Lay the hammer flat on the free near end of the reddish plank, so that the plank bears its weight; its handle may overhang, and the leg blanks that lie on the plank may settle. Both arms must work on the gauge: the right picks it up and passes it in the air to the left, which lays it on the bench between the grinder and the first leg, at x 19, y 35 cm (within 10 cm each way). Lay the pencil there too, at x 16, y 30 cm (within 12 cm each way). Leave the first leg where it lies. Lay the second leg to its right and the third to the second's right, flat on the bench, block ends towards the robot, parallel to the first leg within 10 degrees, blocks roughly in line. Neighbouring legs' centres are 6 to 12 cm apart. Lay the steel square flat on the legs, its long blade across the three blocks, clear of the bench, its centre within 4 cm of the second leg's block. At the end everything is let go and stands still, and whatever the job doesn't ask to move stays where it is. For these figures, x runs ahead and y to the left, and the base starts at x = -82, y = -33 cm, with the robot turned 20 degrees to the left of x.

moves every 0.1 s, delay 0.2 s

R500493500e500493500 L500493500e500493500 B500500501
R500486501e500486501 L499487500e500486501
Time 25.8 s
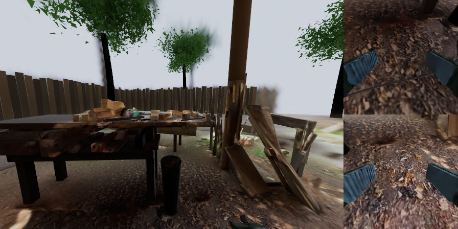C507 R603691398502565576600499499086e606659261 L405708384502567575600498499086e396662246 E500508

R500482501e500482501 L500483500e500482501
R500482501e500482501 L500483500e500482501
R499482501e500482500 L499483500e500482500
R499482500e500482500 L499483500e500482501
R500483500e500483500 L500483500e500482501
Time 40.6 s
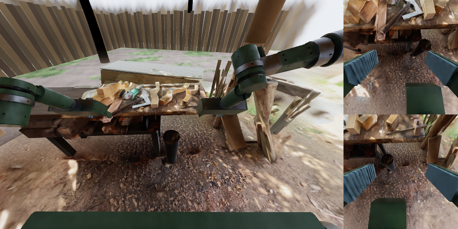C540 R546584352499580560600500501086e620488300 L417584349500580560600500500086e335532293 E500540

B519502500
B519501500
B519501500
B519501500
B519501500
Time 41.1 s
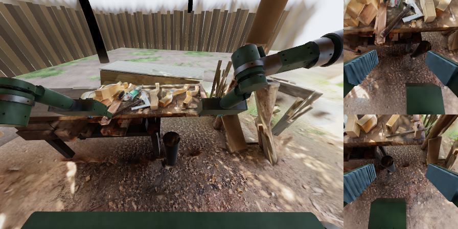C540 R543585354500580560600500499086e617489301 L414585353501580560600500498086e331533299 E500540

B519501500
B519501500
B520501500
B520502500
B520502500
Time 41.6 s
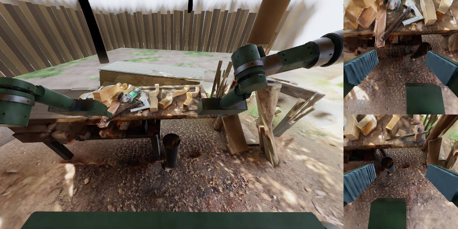C540 R544585355500580560600500500086e617489302 L414585353501580560600500499086e332533298 E500540

B519502500
B519501500
B519501500
B519501500
B519501500
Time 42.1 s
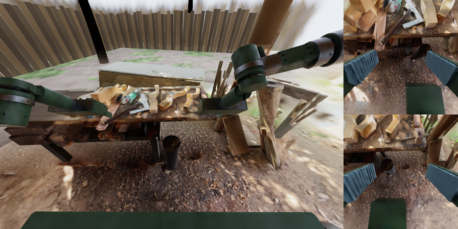C540 R546585356499580560600500501086e620488304 L416585353500580560600500500086e334533297 E500540

B519501500
B519501500
B519501500
B519502500
B519502500
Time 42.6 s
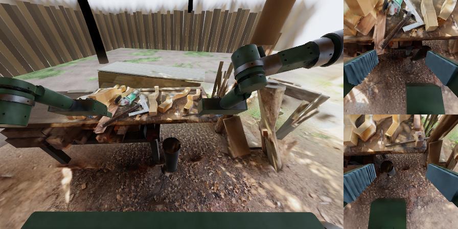C540 R546585352500580560600500500086e619488300 L416585351501580560600500499086e333533296 E500540

B519502500
B519501500
B519501500
B519501500
B519501500
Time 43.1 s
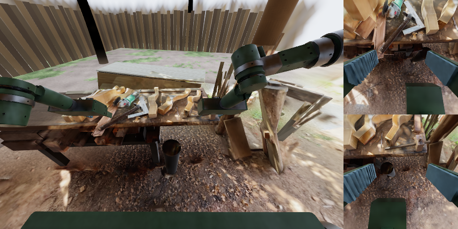C539 R547585354500580560600500499086e620489301 L417585354501580560600500498086e334533300 E500540

B519501500
B519501500
B519501500
B519501500
B519502500
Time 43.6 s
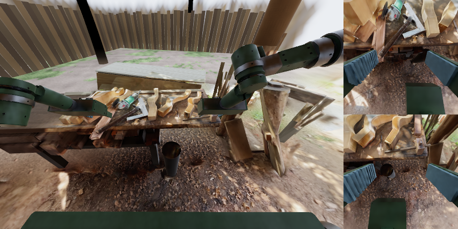C539 R546586352500580560600500500086e620490300 L417586350501580560600500499086e335534295 E500540

B519502500
B519502500
B519501500
B520501500
B520501500
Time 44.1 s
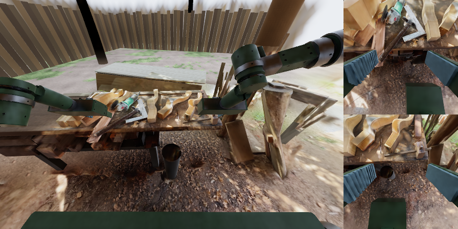C540 R543586354500580560600500499086e616490301 L414586354501580560600500498086e331534300 E500540

B520501500
B519501500
B519501500
B519501500
B519502500
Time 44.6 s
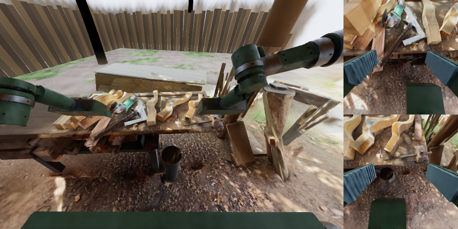C540 R546586354499580560600500501086e620490302 L416586352500580560600500500086e334534295 E500540

B519502500
B519502500
B519501500
B519501500
B519501500
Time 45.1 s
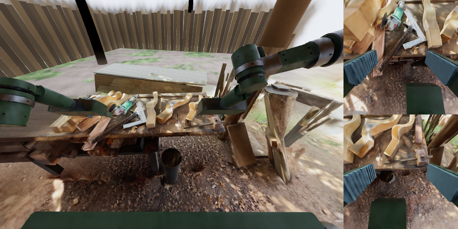C540 R547588349499580560600500501086e621492297 L417588347500580560600500500086e335536291 E500540

B519501500
B519501500
B519501500
B519501500
B519501500
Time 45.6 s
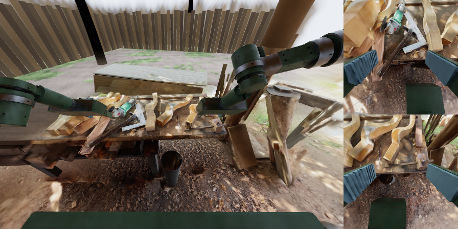C540 R544587352500580560600500500086e618491299 L415587351501580560600500499086e332535296 E500540

B519502500
B519502500
B519502500
B519501500
B519501500
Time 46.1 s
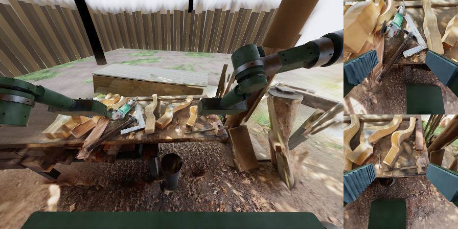C540 R546583355500580560600500499086e619487302 L416583355501580560600500498086e333531300 E500540

B519501500
B519501500
B519501500
B519501500
B519501500
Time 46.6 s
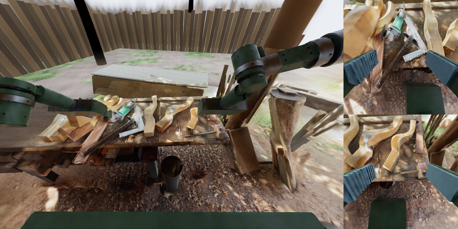C540 R546587353500580560600500500086e620490301 L417587352501580560600500499086e334535297 E500540

B520502500
B519502500
B520502500
B519501500
B519501500
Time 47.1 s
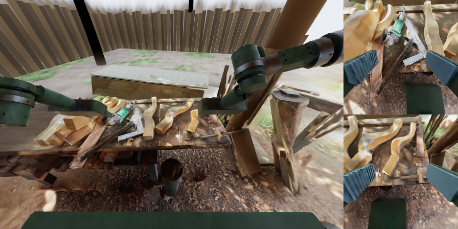C540 R549585349500580560600500500086e622489297 L419585348501580560600500499086e337533293 E500540

B519501500
B514501500
B509501500
B505501500
hold
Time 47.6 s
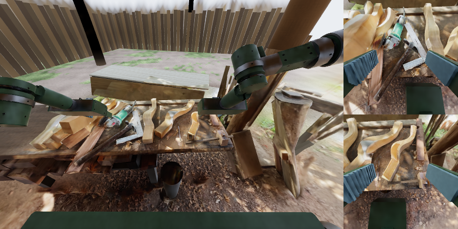C540 R546586351500580560600500499086e619490298 L417586351501580560600500498086e334534296 E500540

hold
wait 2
L502504502499502500500
L503509505498505501500
L506520511495511502493
L508529517492516502493
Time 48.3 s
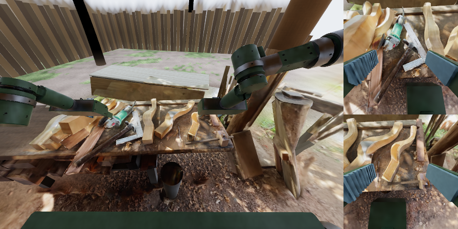C540 R546586351500580560600500499086e619490298 L417586351502580560600500497086e334534296 E500540

L511538522489520503490
L513545526487524503492
L512540523488521502492
L510534519490517502494
L507523512494512502500
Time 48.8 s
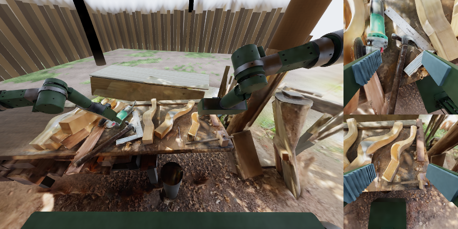C540 R546586351500580560600500499086e619490298 L423605362516590541591502459071e334543300 E500540

L504513507496506501500e507498507
L502505503498503500500e504495503
hold
hold
hold
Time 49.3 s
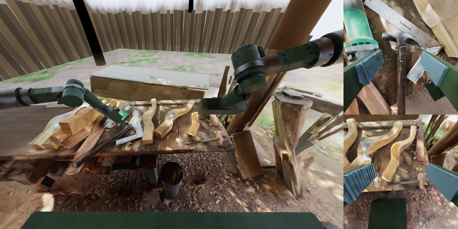C540 R546586351500580560600500499086e619490298 L425614367520593530583500445068e339545305 E500540

hold
L501506501500500500494
L501512501500500500494
L501523501500500500491
L502532502500500500492
L502531502
L502527502
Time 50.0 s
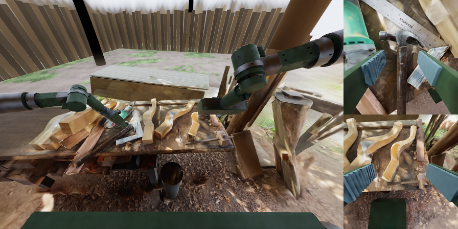C540 R546586351500580560600500499086e619490298 L426621368520593530583500445057e339547305 E500540

L502520501
L501515501
L500508501500500500460
L500502499500500500460
L500500500500500500461e501495500
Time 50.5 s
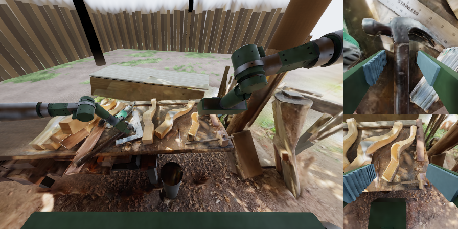C540 R546586351500580560600500499086e619490298 L427633369520593530583500445047e340553307 E500540

L500500500500500500474e501495501
L500499500500500500474
L500499500500500500474
L501495500
L502491499
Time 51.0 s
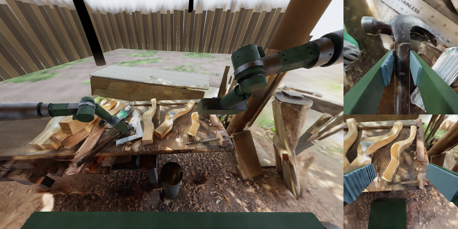C540 R546586351500580560600500499086e619490298 L426633369519593530583500445027e340552307 E500540

L503483497
L503475497
L503479498
L502486499
L501493500
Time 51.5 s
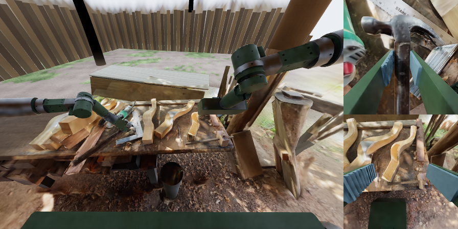C540 R546586351500580560600500499086e619490298 L427627367519594529583500445027e340549307 E500540

L500497501
hold
hold
L500499495
L499499489
L497500477
